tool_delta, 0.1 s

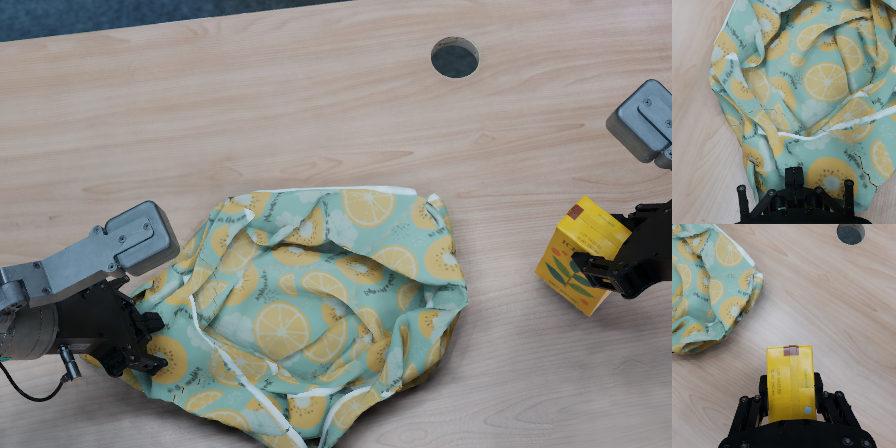R 224 816 338, -43 81 39, 67 0 74, 38. L -165 901 296, 51 82 26, 45 0 -89, 0. Camera 941, 0 92 40, 100 0 0

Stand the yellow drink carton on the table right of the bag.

R493498509500500500462 L500500500
